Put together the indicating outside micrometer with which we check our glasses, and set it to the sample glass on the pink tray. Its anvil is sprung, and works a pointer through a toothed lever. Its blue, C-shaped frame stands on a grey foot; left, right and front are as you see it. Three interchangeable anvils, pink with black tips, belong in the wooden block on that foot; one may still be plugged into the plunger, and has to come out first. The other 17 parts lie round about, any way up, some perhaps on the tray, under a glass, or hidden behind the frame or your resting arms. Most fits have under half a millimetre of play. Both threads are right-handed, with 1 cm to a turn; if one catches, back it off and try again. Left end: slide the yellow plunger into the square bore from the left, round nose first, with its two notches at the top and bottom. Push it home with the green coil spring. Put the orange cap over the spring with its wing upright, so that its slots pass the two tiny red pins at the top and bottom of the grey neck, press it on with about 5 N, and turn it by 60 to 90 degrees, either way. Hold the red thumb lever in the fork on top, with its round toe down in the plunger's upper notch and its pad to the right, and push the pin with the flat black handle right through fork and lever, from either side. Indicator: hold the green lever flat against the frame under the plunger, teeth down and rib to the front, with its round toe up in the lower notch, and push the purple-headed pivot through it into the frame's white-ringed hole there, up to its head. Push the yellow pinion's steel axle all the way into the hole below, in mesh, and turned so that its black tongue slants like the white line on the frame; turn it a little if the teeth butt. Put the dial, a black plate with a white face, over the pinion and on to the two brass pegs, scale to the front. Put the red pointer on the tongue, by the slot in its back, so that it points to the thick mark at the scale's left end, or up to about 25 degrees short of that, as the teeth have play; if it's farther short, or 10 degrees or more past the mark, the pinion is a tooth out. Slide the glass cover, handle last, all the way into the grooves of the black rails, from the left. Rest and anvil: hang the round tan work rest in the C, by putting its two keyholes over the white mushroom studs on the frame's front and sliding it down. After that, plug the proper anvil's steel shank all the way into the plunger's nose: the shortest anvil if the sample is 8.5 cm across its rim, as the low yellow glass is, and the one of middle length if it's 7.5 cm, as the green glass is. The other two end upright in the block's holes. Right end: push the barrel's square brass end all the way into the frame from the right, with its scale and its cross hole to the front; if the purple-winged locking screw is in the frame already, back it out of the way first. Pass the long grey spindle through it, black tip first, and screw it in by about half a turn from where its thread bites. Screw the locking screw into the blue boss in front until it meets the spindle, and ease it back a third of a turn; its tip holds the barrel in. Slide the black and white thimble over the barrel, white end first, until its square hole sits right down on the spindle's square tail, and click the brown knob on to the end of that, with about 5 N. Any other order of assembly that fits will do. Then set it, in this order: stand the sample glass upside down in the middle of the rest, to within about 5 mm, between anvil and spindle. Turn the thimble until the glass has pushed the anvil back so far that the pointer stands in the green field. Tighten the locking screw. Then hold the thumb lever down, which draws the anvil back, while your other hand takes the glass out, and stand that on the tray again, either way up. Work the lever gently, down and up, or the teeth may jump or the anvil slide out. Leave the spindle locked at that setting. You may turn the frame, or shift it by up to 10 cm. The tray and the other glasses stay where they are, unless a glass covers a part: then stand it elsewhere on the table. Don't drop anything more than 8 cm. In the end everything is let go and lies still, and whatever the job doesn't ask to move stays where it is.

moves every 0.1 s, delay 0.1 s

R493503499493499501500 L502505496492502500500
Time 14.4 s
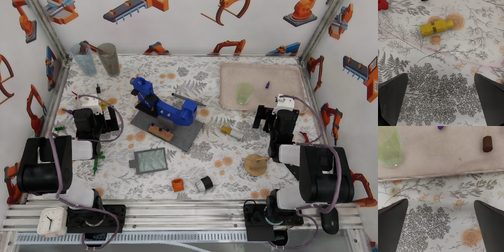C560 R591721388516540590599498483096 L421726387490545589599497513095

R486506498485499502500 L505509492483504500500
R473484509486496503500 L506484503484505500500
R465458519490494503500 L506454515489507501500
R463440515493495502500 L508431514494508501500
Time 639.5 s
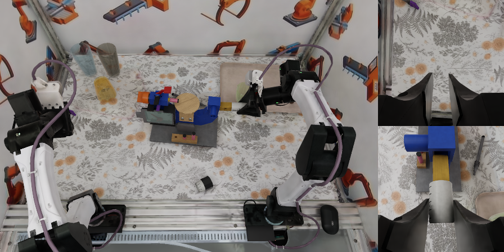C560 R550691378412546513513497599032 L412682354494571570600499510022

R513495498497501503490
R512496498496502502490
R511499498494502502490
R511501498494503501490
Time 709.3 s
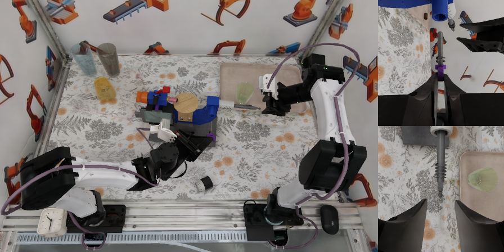C560 R570685375434571525510476597040 L523687346561514578525403497008

R501499503
R501499502
hold
hold
hold
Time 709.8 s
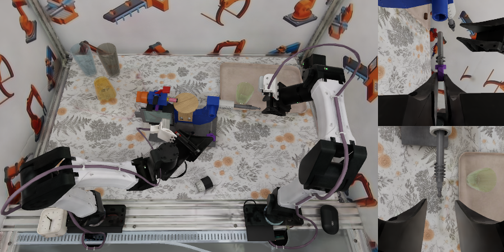C560 R571685376433570525510475596040 L523687346561514578525403497008

hold
hold
R500501508504503500483
R499502516508505499483
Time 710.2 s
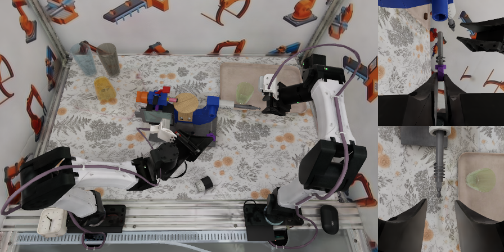C560 R571685376433570525510475596037 L523687346561514578525403497008

R496504510507504499489
R493500503505502499500
R492497496503501500500
R491498494501500500500
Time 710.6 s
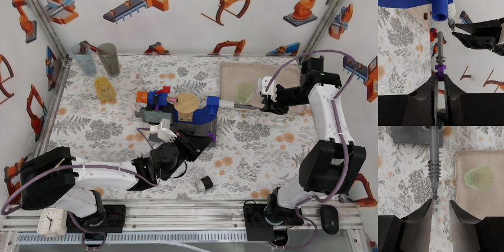C560 R571689378434569530513472595023 L523687346561514578525403497008

R491500495499499500500
R490500498
R490501499498498500500
R490503500497498500500
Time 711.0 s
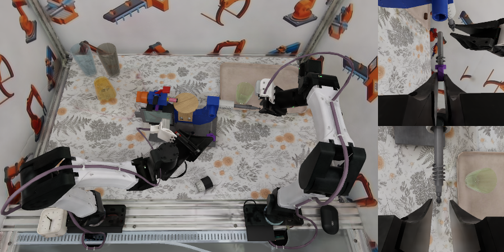C560 R569690377433569528512472595023 L523687346561514578525403497008

R491504500497499500500
R493504500497499500500
R494503500
R495503500
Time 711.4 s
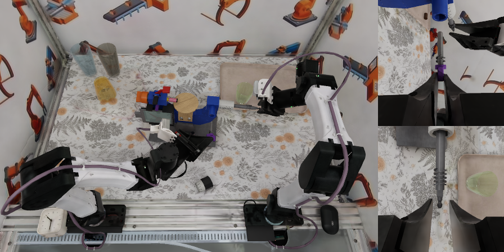C560 R568690377433569527511472596023 L523687346561514578525403497008

R495502500
R495502500
R495502500
R496502500
hold
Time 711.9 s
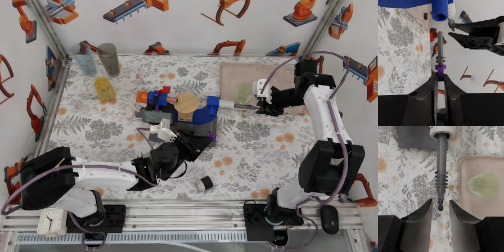C560 R567691377432569526510474596023 L523687346561514578525403497008

hold
hold
R501500501500500499478
R501500501500500499478
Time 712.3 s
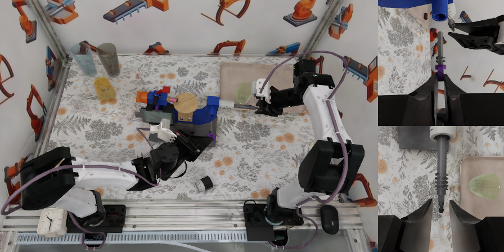C560 R566691377432569526511475596017 L523687346561514578525403497008

R501500501500500499490
R501500501500500499494
R501499501500500499494
R501499501500500499494
R502499501
R501499500
R501499500
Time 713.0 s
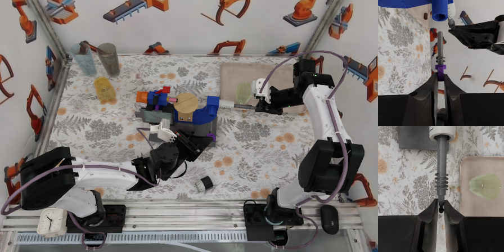C560 R566691377432569525511475596008 L523687346561514578525403497008

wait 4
R499499503501501500493
R497499505501502500494
R492499505
R487499505
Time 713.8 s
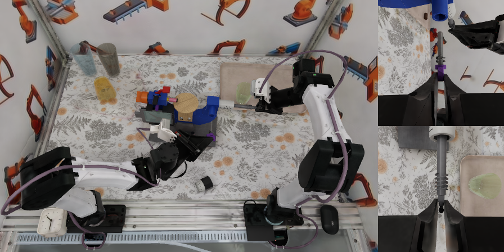C560 R566691377433570525511475596008 L523687346561514578525403497008

R482499504
R477499505
R472499504502499504493
R468499503503497506493
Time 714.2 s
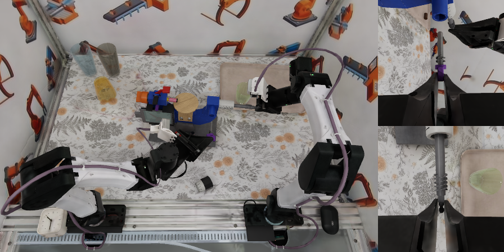C560 R567691378439574527513476596008 L523687346561514578525403497008

R468499503503496508493
R466498503503494511493
R463498503503493512493
R461498503503493513493
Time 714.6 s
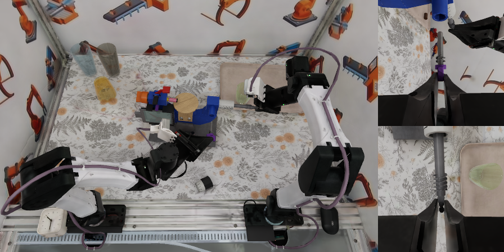C560 R567691378444578528515476596008 L523687346561514578525403497008

R459498503503493514493
R456498503503492515493
R454498502503491516493
R454498502503490516493
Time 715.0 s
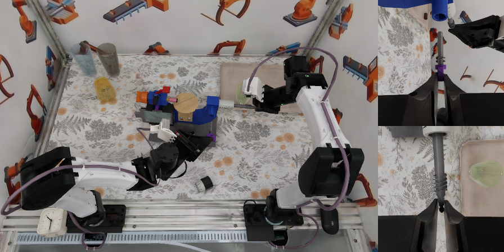C560 R567691378447579529515475596008 L523687346561514578525403497008

R454498501502490517493
R455498500502490518493
R455498500502490518493
R455498499502490518493
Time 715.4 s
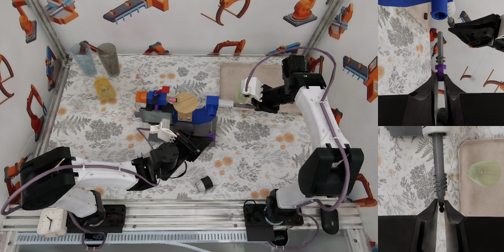C560 R566691378448580530515474595008 L523687346561514578525403497008

R456498499502490518493
R456498499502489518493
R456498499502489518493
R455498499502489519493
R455498499502489519493
R455498499502489519493
R455498499502489519493
R456497499502489518493
R456498499502489518493
R500500500500500500493
hold
R498500500
R497500500
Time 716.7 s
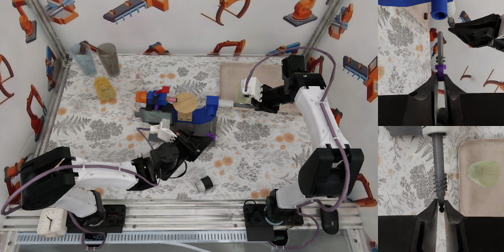C560 R566691378449580530515474595008 L523687346561514578525403497008

R497500500
R498500499
R498501497
R499500496
R500500495
R499500494
R499500492
R499500492
R498499493
R497499493
R495499493
R494499493
R493499493
R491500493
R489500493
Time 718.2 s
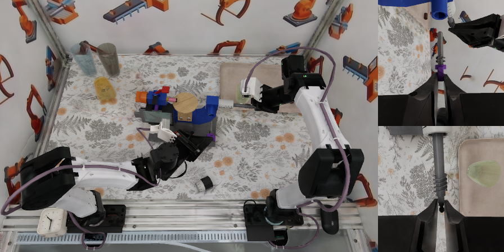C560 R566691378449581530515473595008 L523687346561514578525403497008

R489500493
R489500494500499503493
R489500494500499504493
R489500494500499504493
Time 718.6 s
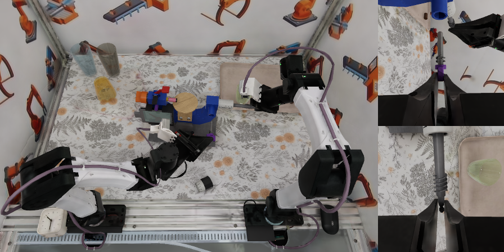C560 R566691378451582531515473595008 L523687346561514578525403497008

R489500494500499504493
R489500494500499504493
R490500495500498504493
R490500496499498505493
